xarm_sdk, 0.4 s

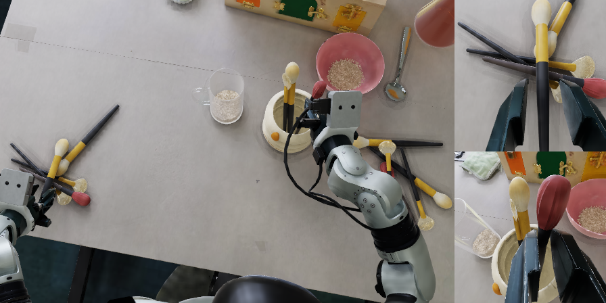R 403 -17 148, 78 41 -48, 35 -91 -21, 10. L 153 422 41, 65 2 -76, 5 -100 1, 29. Camera 91 54 908, 24 6 -97, 25 -97 0
right.set_servo_cartesian([402.6, -16.7, 148.5, -155.9, -58.5, 0.1])
right.set_gripper_position(105)
left.set_servo_cartesian([153.0, 421.9, 40.8, 179.3, -40.6, 3.2])
left.set_gripper_position(301)

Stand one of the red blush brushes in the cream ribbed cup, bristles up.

right.set_servo_cartesian([395.7, -12.5, 118.7, -156.0, -58.6, 0.7])
right.set_gripper_position(214)
left.set_servo_cartesian([154.2, 420.7, 31.4, 179.3, -40.3, 3.2])
left.set_gripper_position(253)
